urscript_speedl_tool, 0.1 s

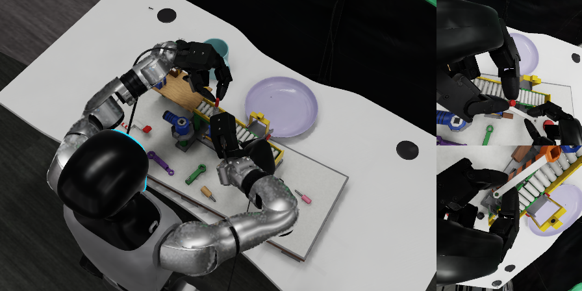R 53 1244 713, -39 75 54, 82 1 58, 7, tips -8 78 128, -6 95 126, -48 45 62. L -4 1141 786, 23 67 -70, -87 -18 -46, 5, tips 6 -84 127, 9 -91 126, -40 -46 63. Camera 1383, 0 86 50, 100 0 0

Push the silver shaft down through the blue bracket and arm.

speedl(in_tool([0.020, -0.008, 0.014, 0.00, 0.00, 0.00]), a=5) # right
rq_move(255) # right
set_thumb([0.000, 0.000, 0.000]) # right
set_index([0.000, 0.000, 0.000]) # right
set_middle([0.000, 0.000, 0.000]) # right
speedl(in_tool([0.000, 0.000, 0.000, 0.00, 0.00, 0.00]), a=5) # left
rq_move(255) # left
set_thumb([0.000, 0.000, 0.000]) # left
set_index([0.000, 0.000, 0.000]) # left
set_middle([0.000, 0.000, 0.000]) # left
